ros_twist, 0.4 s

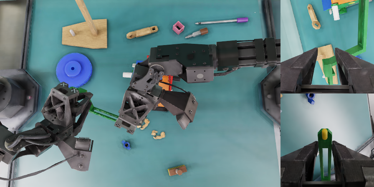R -86 51 182, -42 32 -85, -78 34 52, 17. L -42 146 221, 57 -48 -67, -64 25 -73, 21. Camera -156 -7 792, 22 4 -97, 0 -100 -5

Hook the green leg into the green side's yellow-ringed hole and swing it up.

right_twist: {linear: {x: 0.045, y: -0.010, z: 0.043}, angular: {x: 0.02, y: 0.23, z: -0.23}}
right_gripper: {position: 0.000}
left_twist: {linear: {x: 0.000, y: 0.000, z: 0.000}, angular: {x: 0.00, y: 0.00, z: 0.00}}
left_gripper: {position: 0.021}
